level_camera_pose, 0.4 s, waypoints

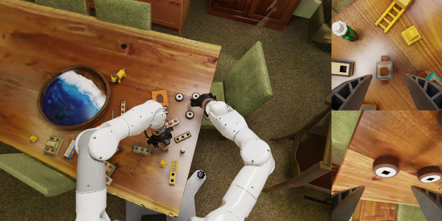R 179 1226 637, -23 71 67, -95 0 -33, 70. L -26 1214 348, 13 97 -21, -84 0 -54, 49. Camera 1285, -1 91 41, 100 1 0
R545806409477571567405500467070 L493803337513597479416500446049

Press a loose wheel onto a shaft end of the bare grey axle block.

R545806409477571567406500467069 L495803337513597479415500447050
